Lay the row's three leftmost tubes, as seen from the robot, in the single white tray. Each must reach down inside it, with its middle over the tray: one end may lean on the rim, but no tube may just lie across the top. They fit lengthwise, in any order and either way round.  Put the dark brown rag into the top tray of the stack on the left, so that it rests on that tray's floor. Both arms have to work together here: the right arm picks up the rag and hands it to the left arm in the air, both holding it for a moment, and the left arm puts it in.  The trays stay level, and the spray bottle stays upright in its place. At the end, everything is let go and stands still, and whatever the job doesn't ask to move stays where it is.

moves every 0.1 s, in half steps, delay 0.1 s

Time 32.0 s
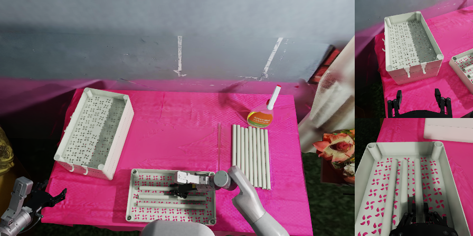C562 R491791317421561502503500600017e591752252 L389742307530559575592503461070e396706184

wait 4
R500500500500500500514
R500500500500500500507
R500500500500500500505
hold
hold
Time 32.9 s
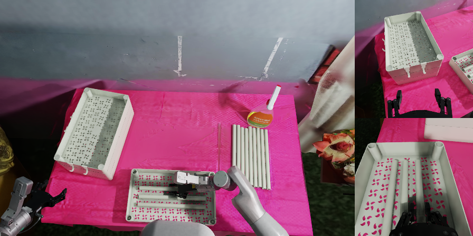C562 R491791317421561502503500600024e592752252 L389742307530559575592503461070e396706184

hold
R508454499
R514408497
R536408497502506498500
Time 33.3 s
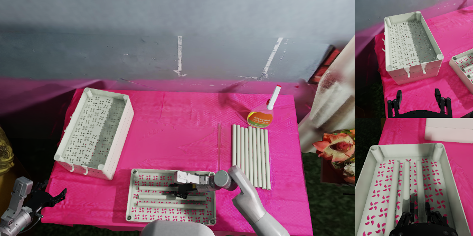C562 R493781316421562502504501600024e595750251 L389742307530559575592503461070e396706184

R555438491501512494500
R569474481499514490540
R570492479497514490540
R572500477495516490535
